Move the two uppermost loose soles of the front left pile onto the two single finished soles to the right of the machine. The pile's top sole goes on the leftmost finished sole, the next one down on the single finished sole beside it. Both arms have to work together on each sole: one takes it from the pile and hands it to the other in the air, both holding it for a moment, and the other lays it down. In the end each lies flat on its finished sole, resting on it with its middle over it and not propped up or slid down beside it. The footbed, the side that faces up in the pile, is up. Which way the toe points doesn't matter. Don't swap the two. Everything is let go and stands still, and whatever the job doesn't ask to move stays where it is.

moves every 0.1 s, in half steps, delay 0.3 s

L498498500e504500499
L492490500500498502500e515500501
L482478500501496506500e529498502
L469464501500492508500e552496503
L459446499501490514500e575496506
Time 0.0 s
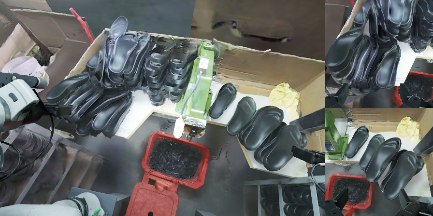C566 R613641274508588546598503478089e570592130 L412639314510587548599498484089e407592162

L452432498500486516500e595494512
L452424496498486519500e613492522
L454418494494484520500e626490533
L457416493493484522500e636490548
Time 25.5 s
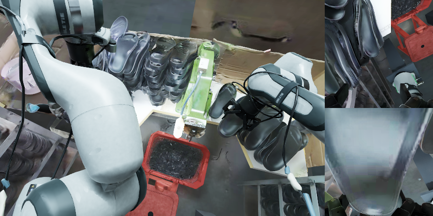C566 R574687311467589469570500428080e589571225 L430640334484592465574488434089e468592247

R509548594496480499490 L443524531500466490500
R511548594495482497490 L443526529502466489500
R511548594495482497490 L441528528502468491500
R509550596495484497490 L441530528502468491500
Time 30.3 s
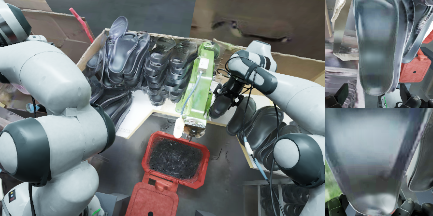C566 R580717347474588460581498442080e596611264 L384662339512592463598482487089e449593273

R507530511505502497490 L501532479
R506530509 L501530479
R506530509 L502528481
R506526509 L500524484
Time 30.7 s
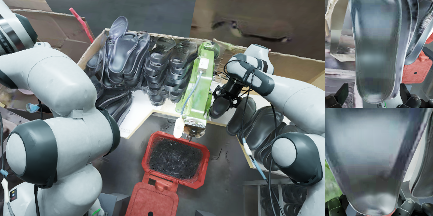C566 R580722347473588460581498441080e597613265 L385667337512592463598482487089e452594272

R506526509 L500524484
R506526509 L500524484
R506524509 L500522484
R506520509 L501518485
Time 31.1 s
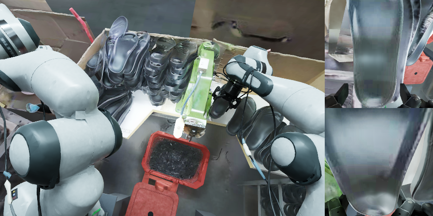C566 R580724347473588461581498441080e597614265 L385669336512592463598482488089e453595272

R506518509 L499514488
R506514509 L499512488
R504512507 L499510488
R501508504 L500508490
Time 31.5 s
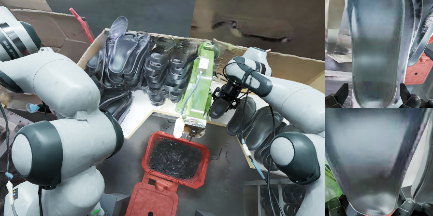C566 R580725347473588461581498441080e597615266 L386671335512592463598482488089e454595272

R498504502 L498504492
R498502500500498498514 L497498495500500500460
R498500500500498500510 L497496497500500500460
R500498500500500500510 L498496498500500500460
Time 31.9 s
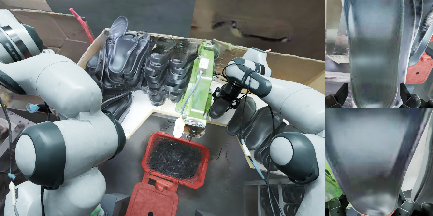C566 R581727348474589462580498441080e597615266 L386673334511592463597482486089e455596271

R502498500500500500505 L500496500500498498460
L498500498498498500460
L498500500498500500460
L498498500500500500460
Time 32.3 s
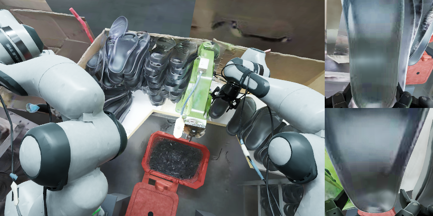C566 R580727348475589462581498441089e596615266 L386673334511592463597482485073e456597271

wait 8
R500476500 L507474503500502500490
R500452498 L513450503500506500490
R501420494 L526416508504512501490
R499394488 L541388511507518503490
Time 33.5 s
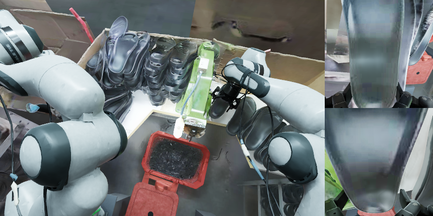C566 R580727348475589462581498441089e596615266 L386673333511592463597482485073e456596271

R499372476 L557368518513524505490
R498362464 L566360522518530506490
R501374449495508503500 L572384509519532504490
R502392434495512503500 L572412492518534500490
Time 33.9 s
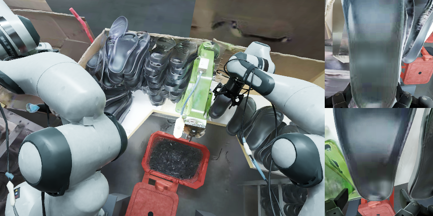C566 R581717350476590464581498442089e596610264 L387663336507594467597486480073e457595268

R504414427495514503500 L565440479516532497490
R504426419494516501500 L562466464513532495490
R505430413492518502500 L557484454513532495490
R503434413494520501500 L555494453514532497490
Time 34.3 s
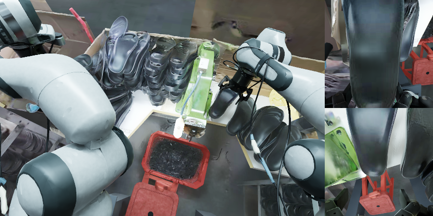C566 R582700347475590465581499441089e595601258 L395646340498597477594493466073e462593259

R504434409494522501500 L556502449514534497490
R506434406494524501500 L557508444514534499490
R507436410496524501500 L555512445514532499490
R504438407496524501500 L555516443516534497490
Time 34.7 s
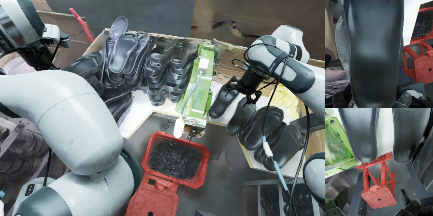C566 R584689339472590465578500437089e596590250 L404640336498599484587494450073e466591247

R501440405496526501500 L555518443516534497490
R498444408496526499500 L553518445515534495490
R493446405496528499500 L551520444515534495490
R489446404496528501500 L547520442515534495490
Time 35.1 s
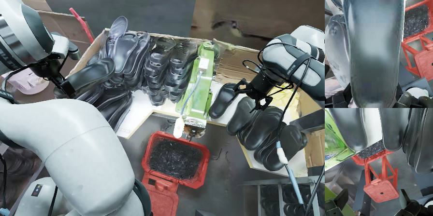C566 R587678327468589468571500429089e595579237 L414640327497600491575496434073e472593232

R487450405496528501500 L543520443513532493490
R485450403498530500500 L540522442513534493490
R480452400498530500500 L538522440512536491490
R476454403498530500500 L534522441512534491490
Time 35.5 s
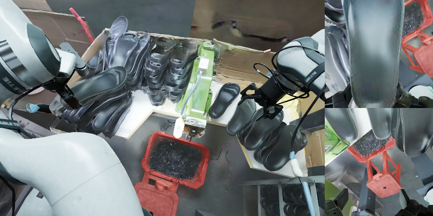C566 R588670317465589470564500423089e592572226 L421641320498600496564498423073e475596220

R472456402498532500500 L532522440510534492490
R470458402496532501500 L532522440510534490490
R468460405496532501500 L530522440508534490490
R466462403496532501500 L527524439508536490490
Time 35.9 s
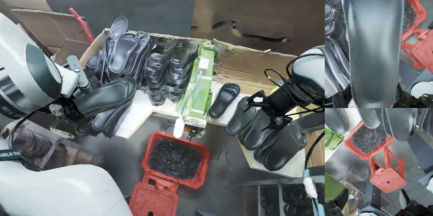C566 R586662304460588475553500415089e586566210 L426642310502600501548500412073e476600206

R462462402496532501500 L526524435506536490490e487534425
R462464404496532501500 L524524435504534489490e486534429
R458464405498532500500 L531524429502534489490
R454464406498534502500 L538526424502536489490
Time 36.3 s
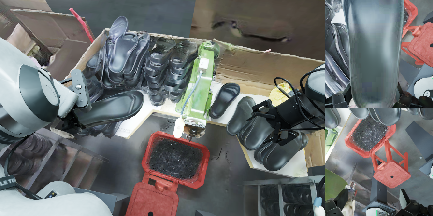C566 R583656293457588480543500410089e581564197 L429644303505600503533502406073e474603197

R455466410498532502500 L540526423502536489490
R450468413497532503500 L557528424500532490490
R447468418496532501500 L569528425500530492490
R443468420496534501500 L580530429500528492490
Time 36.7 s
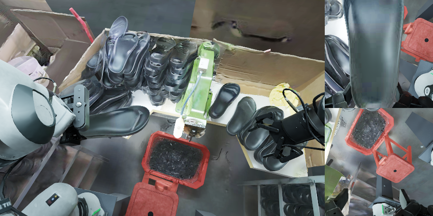C566 R577650280454588487529501404089e573565178 L433646294510599504514503401073e472607187

R458478442498526500500 L562524447501520494490
R451480447498526500500 L565524451501516494490
R442478451496526501500 L574526455501514494490
R431476450494528501500 L586528452499512494490e457538438
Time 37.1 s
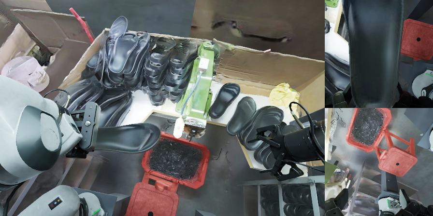C566 R571645269452587493517501401089e565570163 L442649285514599503498503400073e468613176

R444482461494522501500 L567526460499508496490e455524446
R438484471496520501500 L573528461497504497490
R428484479496520501500 L580528464497504497490
R414482482494522501500 L593530465
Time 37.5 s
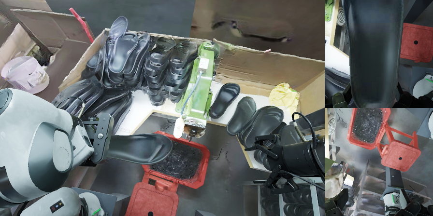C566 R563641263451587498507502400089e560577151 L452650280517599503489505401073e464618169

R431488485494516499500 L570526472496500499490e455508463
R428490491494514499500 L574524471e453502465
R422494499494514501500 L582522472498500498490
R411494506492516502500 L596522472
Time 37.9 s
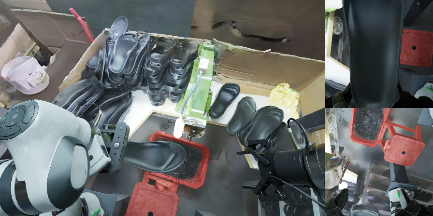C566 R555639260450587502499503400089e556583145 L461652276519598503485505401073e459621164

R432498507494514501500 L577518479
R431506511496512499500 L578518483e461482482
R426512517496514501500 L582518484e464478486
R414520519496514501500 L598520480
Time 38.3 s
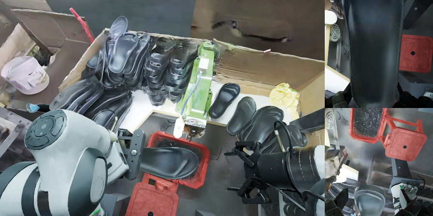C566 R543637259450587504494502400089e553588140 L473655272519598502483505402073e454623159

R434520515496512501500 L582518480
R438530514496510499500 L583518479494498499490
R441536513496510501500 L582516484493496497490e480460500
R441542513496510501500 L584516483493496497490e480456502
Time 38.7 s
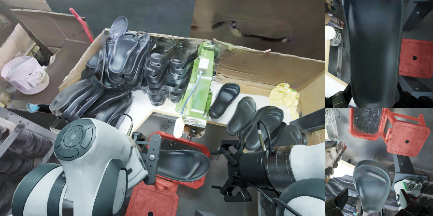C566 R533638261450587506491502400089e552590139 L484657270519598504483507402073e451624157

R445542512496510501500 L580516482493496497490
R457532510496508501500 L564512482491496498490
R467528507496508501500 L556512483491496498490
R471524507496506501500 L548510485491496498490
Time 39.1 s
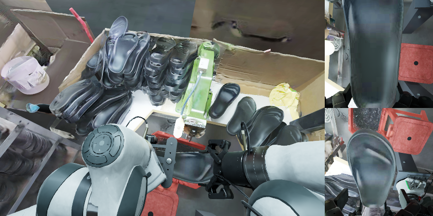C566 R526641262451587507489502401089e552591138 L492658269518598505483508402073e450624156

R473524506496506501500 L546510486493496495490
R475524506496506501500 L542510487493496497490e485462505
R477522505494506501500 L541510489493496497490e485464505
R477522505494506501500 L538512487493496497490
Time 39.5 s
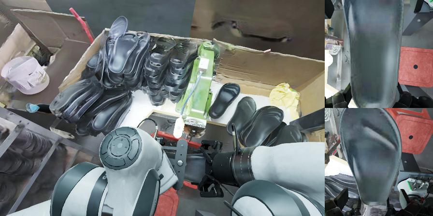C566 R522646263451587508488502401089e551591138 L499659268518598504482507402073e450622157

R477520505494506501500 L540510485493496497490
R477520505494506501500 L537510483493496497490
R479516505494506501500 L531510485493496497490
R480512504495506503500 L526508486493496497490
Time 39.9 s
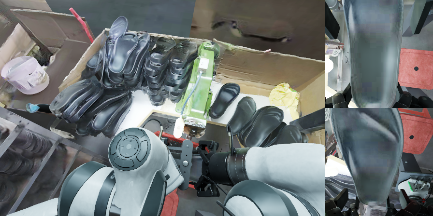C566 R520648263451587508487502401089e551592138 L503660268518598504482507402073e450621157

R482508504495504503500 L520508487493494495490
R484508503495504503500 L518508488493494495490
R485508505496504501500 L518508488493496495490
R485506505496504501500 L518508488493496497490
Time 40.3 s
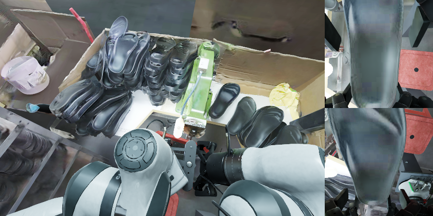C566 R519650264451587508487502401089e551592138 L505660267518598504482507402073e450621157

R486506503496504501500 L514508489493496497490
R490504502 L510506492496498499490
R495502503 L507502494
hold
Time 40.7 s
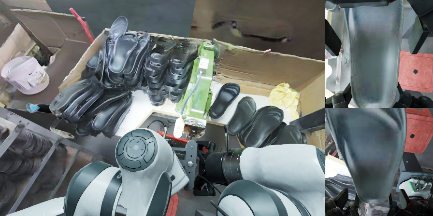C566 R519650264451587508486502401089e551592138 L506660267519598503484507402073e450620157

hold
R498496500
R498496500 L499500504
R498494500 L497500505
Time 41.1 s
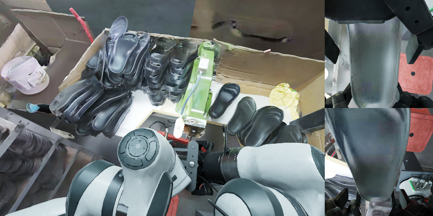C566 R518651264451587508485500401089e552590138 L507661265520598501484504401073e448618157

L497500505
L497500503
L497500503
L497500503
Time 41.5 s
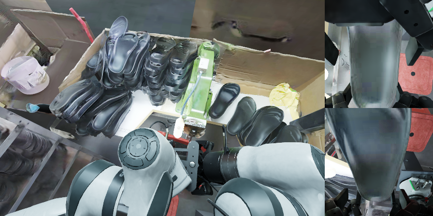C566 R517651264451587508485500401089e552590138 L507661265520598501484504401073e448617157

L497500503
R502502498 L497500503
R500502498 L497500503
R498506498 L497500503
R496510499 L497500503
R490518500 L497500503
R486526503 L497500503
R487532505
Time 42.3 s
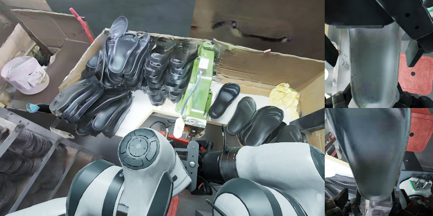C566 R517651264451587508485500401089e552590138 L507661265520598501484504401073e448618157

R487536505
R493530504
R493528504
R493524504
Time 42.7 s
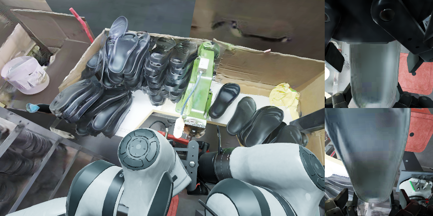C566 R515653264452587507485500401089e551590139 L507661266519598502485505401073e448618157

R493526504
R495522503
R497522503
R495522503
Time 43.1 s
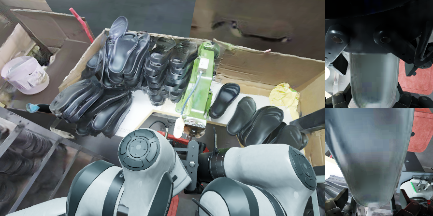C566 R513656264452587507485500401089e551590139 L507661266519598502485505401073e449618157

R495524503
R495520503
R498516500
R500510500
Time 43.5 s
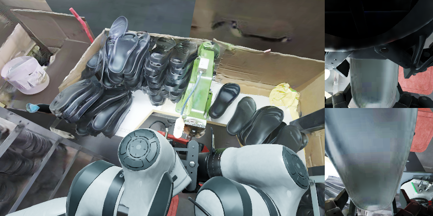C566 R512658265452587507484500401089e551590140 L507661266519598502485505401073e449618157

R500508502
R500508502
R500508502
R502508500
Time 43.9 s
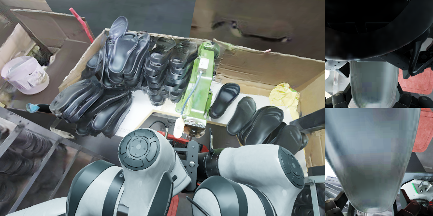C566 R511660265452587507484499401089e551590140 L507661266519598502485505401073e449618157

R502506500
R502504502
hold
hold
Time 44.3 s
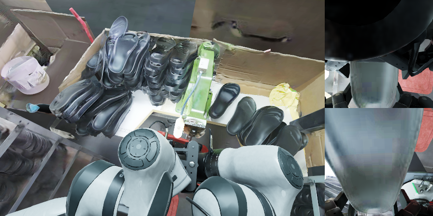C566 R511661265451587508484500401089e551589140 L507661266519598502484505401073e449618157

hold
hold
hold
R502498500500500500460
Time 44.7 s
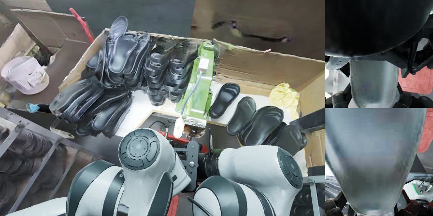C566 R511661265451587508485500401089e552589140 L507661266519598502484505401073e449618157

R502498500500500500460
R502498500500500500460
R500498498498500500460
R500498498498500500460
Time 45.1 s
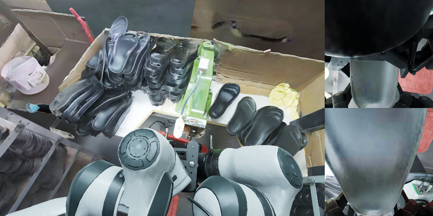C566 R511661265451587508485500401084e552589140 L507661266519598502484505401073e449618157

R500498498498500500460
hold
hold
hold
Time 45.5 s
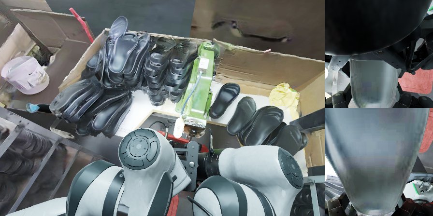C566 R511661265451587508485501401081e552589140 L507661266519598501484504401073e449618157

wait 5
L502498502500500498516
L502498502500500498516
L502498502500500498516
L502500500500500498510
R501500506
R501498506
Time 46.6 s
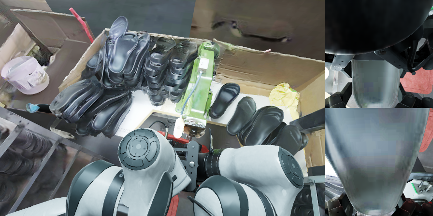C566 R511661265451587507485500401081e552589140 L507661266519598502484505401079e449618157

R501498506 L500504498
R501498504 L500504498
R503500503 L500504498
R503502503 L500504498
R503502503 L500504498
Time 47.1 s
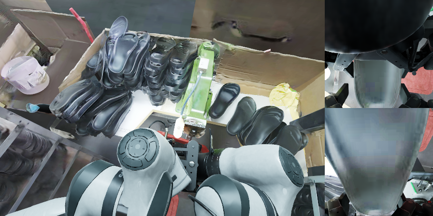C566 R511661265450586506485499401081e552588140 L507661266520598502485505401089e449618157

R502502502 L500504498
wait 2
L485492499
L470482503
R526504496502496498490 L444470506
R549504489502492498490 L422460509
R577504487502488500490 L410460508
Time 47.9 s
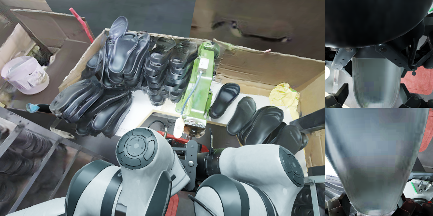C566 R511661265450587507485499401081e552588141 L506661266520598502485505401089e448618157

R592506481502484502490 L405464505
R589506476501482504490 L416472502497500505500
R589508476499480504490 L420476501497500505500
R589510478499476504490 L422478501497502507500
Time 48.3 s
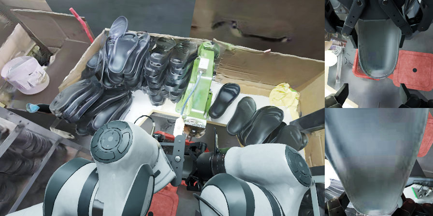C566 R518661265453588507487501401081e552588141 L497656269522598503485506401089e447617157

R592510480498474502490 L420476501497502507500
R564510482499480504490e493484524 L438482499497500505500
R563512488497478507490e496472538 L436482500
R568514493497474505490 L431482503497500505500
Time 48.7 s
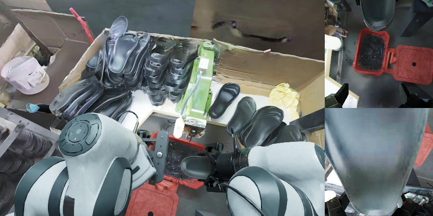C566 R533662264455589505494502400081e553587142 L487653271522598503485506401089e446615157

R581514496497470505490 L421478505497500507500
R559510497495476507490 L437482502497500505500
R555508508496474509490 L445484500
R559508518496470509490 L451486499
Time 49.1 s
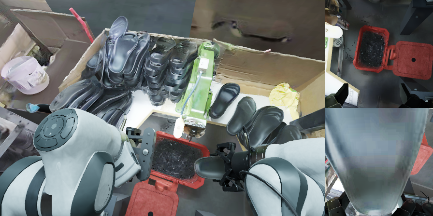C566 R544664264456590502502503400081e552584146 L479650272522598503485506401089e445614158

R569510526495466507490 L446486498497500507500
R552508523496474509490 L456488495497500507500
R549512536496472509490 L468490495
R551518546498468509490 L478492493
